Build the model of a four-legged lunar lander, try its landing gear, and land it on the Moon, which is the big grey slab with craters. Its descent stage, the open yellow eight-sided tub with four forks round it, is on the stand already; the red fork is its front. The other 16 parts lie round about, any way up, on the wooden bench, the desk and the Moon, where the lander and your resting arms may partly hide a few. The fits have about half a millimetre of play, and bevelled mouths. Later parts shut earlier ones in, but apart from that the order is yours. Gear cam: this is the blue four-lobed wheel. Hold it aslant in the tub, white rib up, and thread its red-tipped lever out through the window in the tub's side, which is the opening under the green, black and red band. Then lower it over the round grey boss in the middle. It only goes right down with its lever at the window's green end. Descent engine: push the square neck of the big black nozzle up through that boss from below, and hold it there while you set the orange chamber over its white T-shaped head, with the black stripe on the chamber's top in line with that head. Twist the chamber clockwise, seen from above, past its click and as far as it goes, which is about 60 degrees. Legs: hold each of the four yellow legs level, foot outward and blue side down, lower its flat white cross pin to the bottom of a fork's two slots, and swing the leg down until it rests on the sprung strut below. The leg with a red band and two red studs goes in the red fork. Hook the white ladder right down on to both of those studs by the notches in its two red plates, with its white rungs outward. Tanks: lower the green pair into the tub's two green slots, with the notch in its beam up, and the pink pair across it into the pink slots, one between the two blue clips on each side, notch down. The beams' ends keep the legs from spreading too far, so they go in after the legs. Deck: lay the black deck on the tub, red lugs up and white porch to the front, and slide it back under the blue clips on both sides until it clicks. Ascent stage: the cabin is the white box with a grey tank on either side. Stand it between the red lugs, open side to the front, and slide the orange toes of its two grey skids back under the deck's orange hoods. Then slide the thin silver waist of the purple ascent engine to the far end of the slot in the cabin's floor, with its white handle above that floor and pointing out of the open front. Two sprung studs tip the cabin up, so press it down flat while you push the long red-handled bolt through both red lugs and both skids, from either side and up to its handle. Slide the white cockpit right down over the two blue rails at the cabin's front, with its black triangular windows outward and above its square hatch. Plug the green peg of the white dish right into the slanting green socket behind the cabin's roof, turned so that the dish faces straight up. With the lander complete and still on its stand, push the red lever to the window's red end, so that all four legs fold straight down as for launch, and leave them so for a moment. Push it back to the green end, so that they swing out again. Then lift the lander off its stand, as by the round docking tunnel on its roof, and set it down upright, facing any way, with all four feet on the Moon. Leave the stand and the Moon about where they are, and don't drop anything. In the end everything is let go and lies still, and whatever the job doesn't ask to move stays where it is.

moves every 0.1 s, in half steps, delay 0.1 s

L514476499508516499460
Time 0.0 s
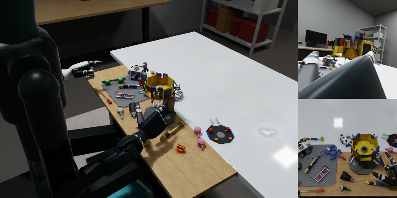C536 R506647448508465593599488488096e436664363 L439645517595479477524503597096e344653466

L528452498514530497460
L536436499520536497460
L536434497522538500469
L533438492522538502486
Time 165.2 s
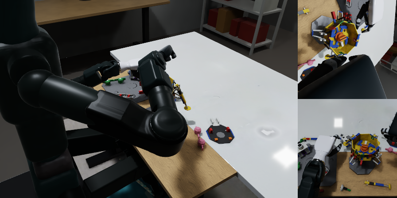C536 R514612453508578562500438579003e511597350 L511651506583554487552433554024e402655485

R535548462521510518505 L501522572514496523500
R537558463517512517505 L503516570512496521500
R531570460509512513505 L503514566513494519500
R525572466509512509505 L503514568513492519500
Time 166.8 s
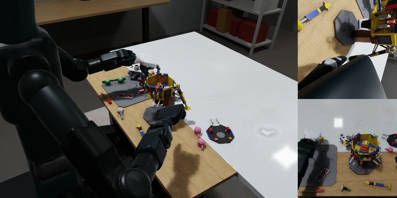C536 R521654432505566575523426563003e488621327 L511670543545588516574454548024e416640506

R485544481500502502505 L501506538511490509500
R485538485500500502505 L504502530510492507500
R491528487502502502505 L504498526508494505500
R492518493502502500505 L505496520506494502500
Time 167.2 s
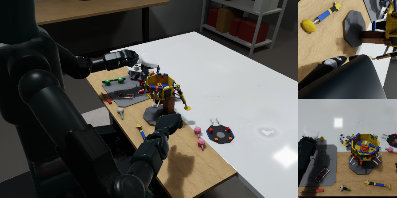C536 R519662428505566575524426563003e485623326 L511673549537590524575456549024e419638507

R496508498502500498505 L505500518506496502500
R500498502502500498505 L507502517506496500500
R504494504502500498505 L507502517506496500500
R504494504502500498505 L509502513506498500500
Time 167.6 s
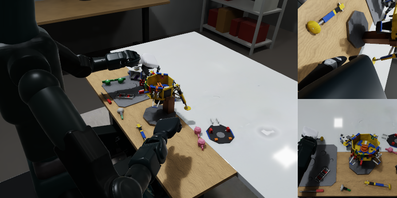C536 R518664427505566575525426563003e484624325 L510675552533590527575457550024e421636507

R504494504502500498505 L509500513506498500500
R502492504502500498505 L507500515506496500500
R502494504502500498505 L507496511
R502496504500500498505 L508492505
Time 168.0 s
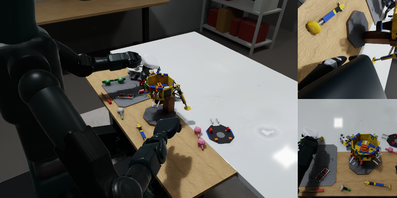C536 R518664427505566575525426563003e484625325 L511677554531590530576458550024e423635506

R502496502500500500505 L506490504
R502498500500500500505 L504490504
R500498500500500500505 L504492504
R500500500500500500505 L504492506
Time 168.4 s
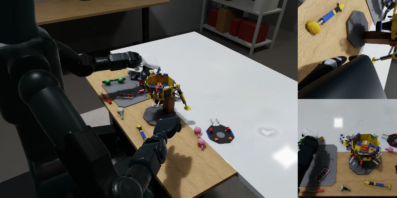C536 R518664428505566575524426563003e484625325 L511677554531590530575458550024e424635506

R500500500500500500505 L504494504
R500500500500500500505 L502496502
R500500500500500500505
R500500500500500500505
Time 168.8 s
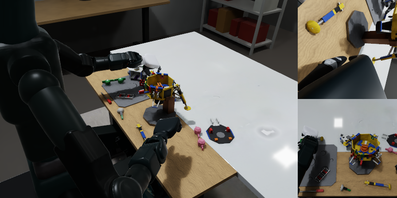C536 R518664428505566575524426563003e484625325 L512676554531590531575456550024e424634506

R500500500500500500505
R500500500500500500505 L502504502
R500500500500500500505 L504510504
R500500500500500500505 L506514504
R500500500500500500505 L506514504
R500500500500500500505 L506512504
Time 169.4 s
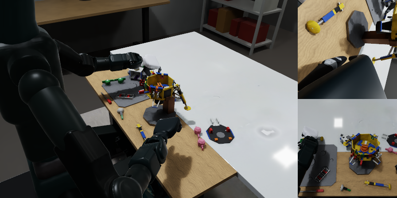C536 R518664428505566575524426563003e484625325 L513678555532589532575456550024e425634506

R500500500500500500505 L504508502
R500500500500500500505 L504508502
R500500500500500500505 L506510502
R500500500500500500505 L506514504
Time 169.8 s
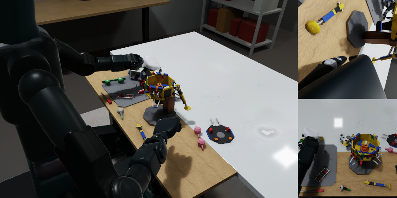C536 R518664428505566575524426563003e484625325 L513680556532589532575456549024e427633506

R500500500500500500505 L504510502
R500500500500500500505 L502504500
R500500500500500500505
R500500500500500500505
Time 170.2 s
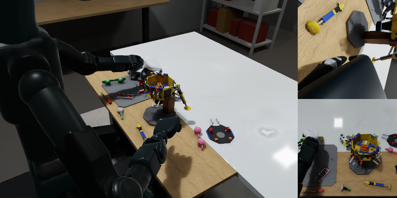C536 R518664428505566575524426563003e484625325 L514681557531589532575456549024e428632505

R500500500500500500505
R500500500500500500505 L500500500498500500472
R500500500500500500505 L500500500498500500472
R500500500500500500505 L500500500500500500494
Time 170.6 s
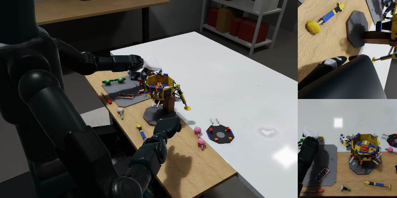C536 R518664428505566575524426563003e484625325 L514681557532589532575456550012e428632505

R500500500500500500505 L498500502500500500494
R500500500500500500505 L498502500500500500494
R500500500500500500505
R500500500500500500505
R500500500500500500505
R500500500500500500505
R475498514506498506540 L500484500
R448494528511496511540 L500468500
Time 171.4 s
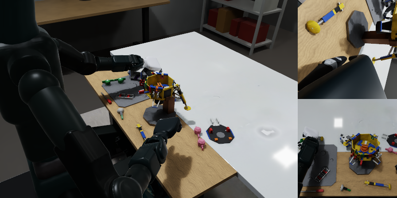C536 R518664428505565576524426563010e483625325 L514681556532589531575456550012e428632505

R429494537515496515521 L500460500
R444502526509498513507 L498470504
R444502526509498515505 L496466506494500496494
R438494529513498517500 L492462505488500495494
